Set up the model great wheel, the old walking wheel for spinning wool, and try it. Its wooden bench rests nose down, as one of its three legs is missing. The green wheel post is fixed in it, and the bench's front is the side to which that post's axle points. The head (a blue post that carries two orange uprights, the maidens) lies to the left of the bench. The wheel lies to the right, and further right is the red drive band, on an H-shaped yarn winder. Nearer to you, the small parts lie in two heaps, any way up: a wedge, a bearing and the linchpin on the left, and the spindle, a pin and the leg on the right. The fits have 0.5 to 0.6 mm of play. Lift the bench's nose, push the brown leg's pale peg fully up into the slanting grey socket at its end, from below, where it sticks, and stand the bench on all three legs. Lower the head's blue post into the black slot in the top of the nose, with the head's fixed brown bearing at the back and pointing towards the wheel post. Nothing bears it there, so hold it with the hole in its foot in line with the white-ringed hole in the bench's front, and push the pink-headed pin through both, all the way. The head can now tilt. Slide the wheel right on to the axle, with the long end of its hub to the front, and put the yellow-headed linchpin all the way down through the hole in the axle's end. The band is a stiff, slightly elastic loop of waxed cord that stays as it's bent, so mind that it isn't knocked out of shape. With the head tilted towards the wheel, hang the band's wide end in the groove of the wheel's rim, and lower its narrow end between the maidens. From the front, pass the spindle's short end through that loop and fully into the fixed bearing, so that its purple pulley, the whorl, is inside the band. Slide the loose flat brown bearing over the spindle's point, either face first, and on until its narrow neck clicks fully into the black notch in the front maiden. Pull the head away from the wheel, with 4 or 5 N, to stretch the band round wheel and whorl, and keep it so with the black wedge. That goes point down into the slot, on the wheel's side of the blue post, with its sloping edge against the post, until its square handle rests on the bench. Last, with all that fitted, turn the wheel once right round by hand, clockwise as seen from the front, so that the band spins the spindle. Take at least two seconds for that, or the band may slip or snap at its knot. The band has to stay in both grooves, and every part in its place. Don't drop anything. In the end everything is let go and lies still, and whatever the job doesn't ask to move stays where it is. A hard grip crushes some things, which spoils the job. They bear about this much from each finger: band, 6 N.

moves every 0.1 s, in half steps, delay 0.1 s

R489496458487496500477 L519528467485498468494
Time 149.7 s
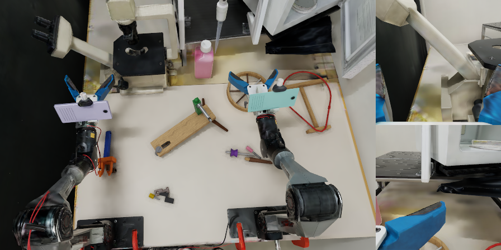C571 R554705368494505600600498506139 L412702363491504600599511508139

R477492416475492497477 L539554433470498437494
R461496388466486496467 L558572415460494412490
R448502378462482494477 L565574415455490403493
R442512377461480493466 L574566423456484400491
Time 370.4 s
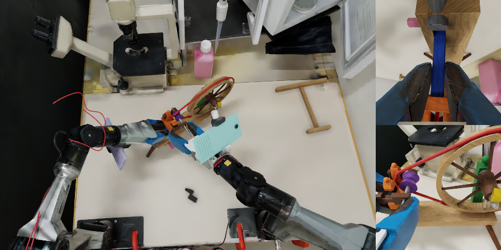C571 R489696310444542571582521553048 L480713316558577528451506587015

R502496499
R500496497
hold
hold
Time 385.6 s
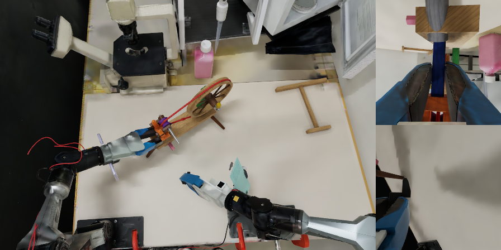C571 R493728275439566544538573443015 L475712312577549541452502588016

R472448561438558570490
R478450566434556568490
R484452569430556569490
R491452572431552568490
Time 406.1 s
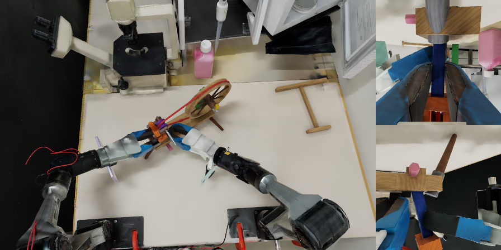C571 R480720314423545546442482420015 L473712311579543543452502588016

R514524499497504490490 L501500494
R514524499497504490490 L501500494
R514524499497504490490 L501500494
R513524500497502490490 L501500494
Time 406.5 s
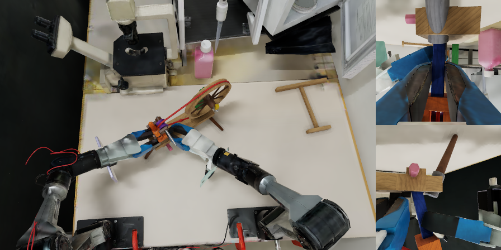C571 R480720313424546546441483421015 L473712311579543543452502588016

R513524500497502490490 L501500494
R514524502495502491490 L502500496
R514524502497502490490 L502500496
R514522502498502491490 L502500496
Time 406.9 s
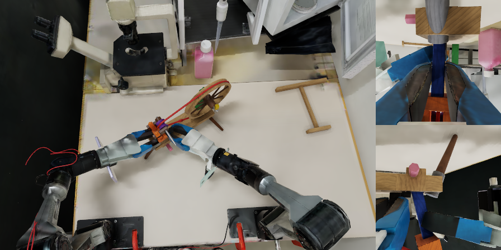C571 R480720313424546546441482421015 L473712311579543543452502588016

R514522502498502491490 L502500496
R514524502498502491490
R514522502498502491490
R514522502498502491490 L502500496
R514524502497504490490 L502500496
R513524500498504488490 L501500494502502499490
R513526500498506488490 L501500494
R513526500498506488490 L500500497
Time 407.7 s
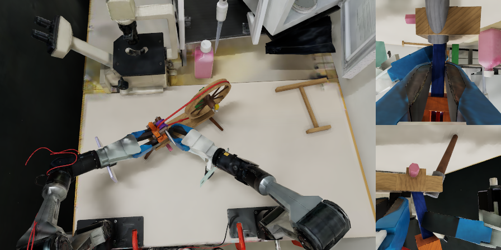C571 R480721313425546547441483421015 L473712311580543543452502588016

R514526502498506488490 L502500496
R516526500498506488490 L502500496500502497490
R516526500498504488490 L503500495
R516526500498504488490 L503500495
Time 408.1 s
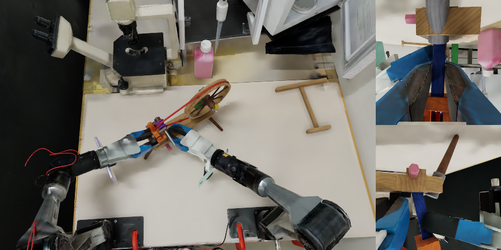C571 R479721313426547548439484422015 L472712311579543543452501588016

R517526502497504490490 L505498496
R516526500497502490490 L505498496
R517526502497502490490 L505500496
R517526502497504490490 L505500496
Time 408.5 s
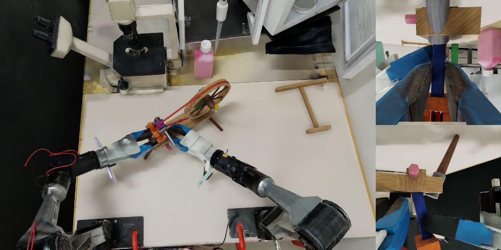C571 R479721313426547549439484422015 L472712311580543543452501588016

R514524499497502490490 L505498496
R516524500497502490490 L505500496
R517526502497502490490 L505500496
R516526500497502490490 L503500497
R516524500497502490490
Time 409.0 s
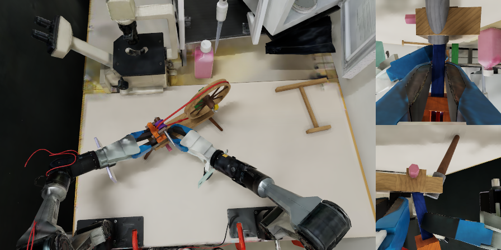C571 R479721313426547549439485422015 L472712311580542543452501588016

R514524499497502490490
R516524500497502490490
R516526500497502490490 L502500499
R514528502497502493490 L500500497
R514528502497502493490 L500498497
R513528500497502493490 L497498497
R512528498497502493490 L497500497
R512528498495502494490 L497498497
R513528500495502494490 L499500496
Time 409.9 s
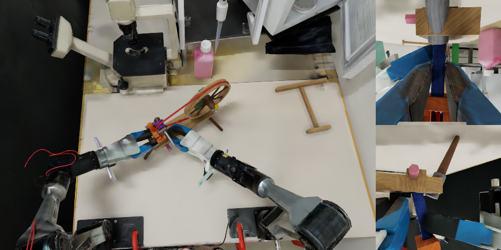C571 R480721313426547549439485422015 L472712311580542543452502588016

R513526500495502494490 L499500496
R510524500496502495490 L499498496
R510524500496502495490
R510522500498502494490
R510520500498502494490
R511520501498502494490
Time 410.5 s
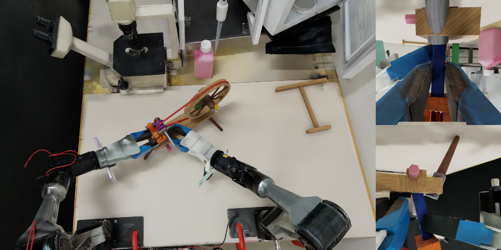C571 R480721313426547549439485422015 L472712310580542543452502588016

R511522501497502493490
R511524501497502493490
R511524501495502494490
R512524503495502494490
R511524501495502494490
R510524500495502494490
R510522500495502494490 L500500500
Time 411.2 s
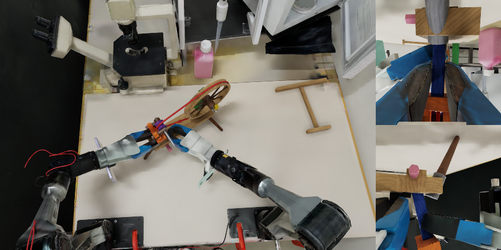C571 R480721313426547549439485422015 L472712310580542543452502588016

R511522501495502494490 L503500500498500504490
R508516501496502495490 L503498503497500505490
R507510499 L504498505495500507490
R506508498 L505500506495500507490
R504506499496502495490 L504500505
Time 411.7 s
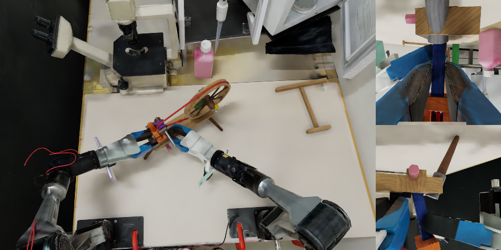C571 R480721313426547549439484422015 L472712311580543542452502588016

R504500499499502496490 L504500505
R503494500500500497490 L504498505
R503494500 L503498503
R503494500500500500514 L503500503
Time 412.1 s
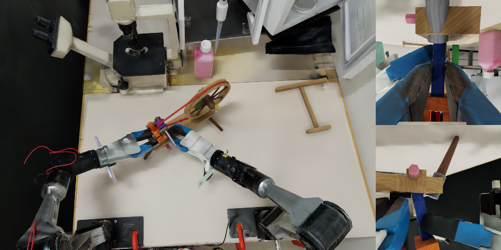C571 R480721313427548548438484423015 L472712311580544542452503588016

R503494500502500499510 L503500503
R502492499502500499506 L503498503
R500486503
R499484506499502506500
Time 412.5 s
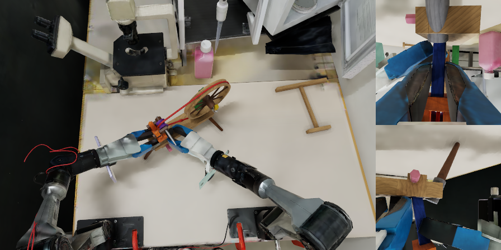C571 R480722312428550548439486422025 L473712311579545541452503588016

R498484504499502506500
R498486504
R497488503
R498490504
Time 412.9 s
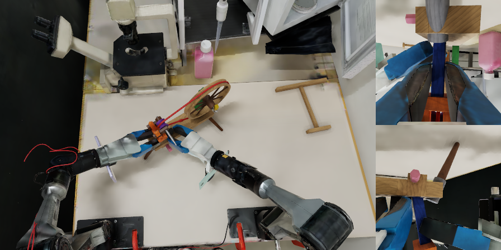C571 R480722312428550547439485422024 L473712311579545541452503588016

R497490503
R497490503
R497490503
R497492503
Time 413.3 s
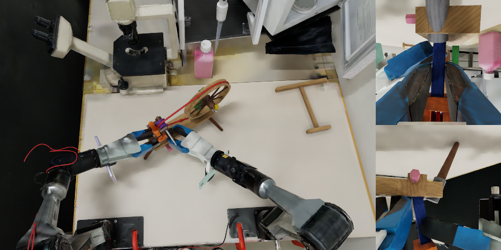C571 R480722312428550547439485423024 L473712311579545541452503588016

R497492503
R497492503
R497492503
R497492503
R498494501
R498494501
R498494501
R498494501
R498494501
R498494501
R498494501
R498496501
R498496501
R497496500
R511484481
R524472460
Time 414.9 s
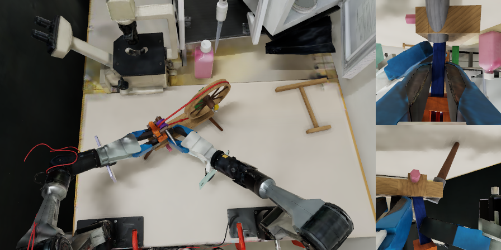C571 R481722312428550548439485423024 L473712311579546541452503588016

R536466443
R540470435
R541476439494502502500
R543480445490506503500
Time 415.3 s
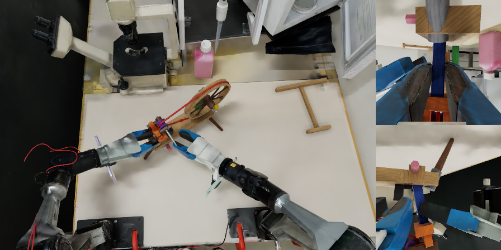C571 R487715305428549549438485423024 L473712311579546541452502588016

R547488478470524524520
R553496509451540542520
R551500526438550560528
R547496529434554571519
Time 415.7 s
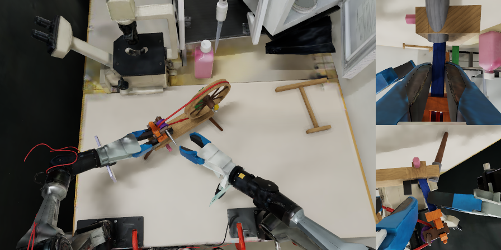C571 R494713302428547552431464437048 L473712311579546541452502588016

R534486524434552578527
R532478523435552585519
R529474523438550588527
R526470523439548590519
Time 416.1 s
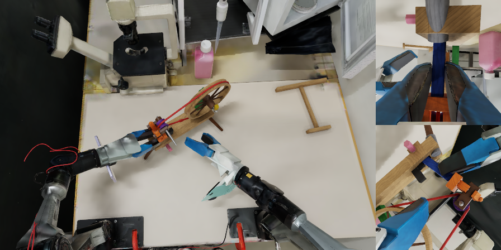C571 R501712306428537559442421479084 L473712311579546541452502588016

R526468523440546592527
R525466521441544593519
R527466524445544595527
R531466526447544594519
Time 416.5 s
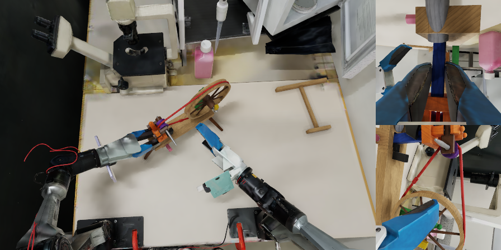C571 R505709310431526567481403517116 L473712311579546541452502588016

R539468530448546595509
R543472532447548594500
R552478533450550594500
R557482536449552592500
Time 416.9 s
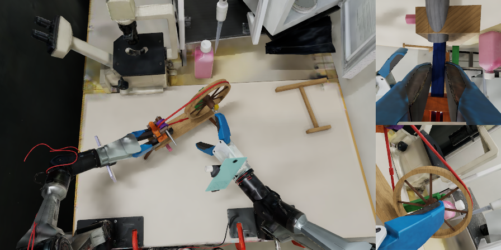C571 R509704314440514579537417543134 L473712311579546541452502588016

R563482537451558593500
R563486531452560590500
R572498522452566584500
R575510514450570581500
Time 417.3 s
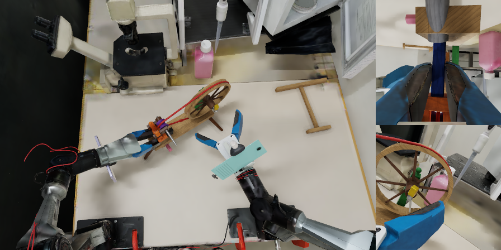C571 R520700319464512593587468538134 L473712311579546541452502588016

R553512506466548553500
R528512500481526528500
R506508498493508508500
R494502499
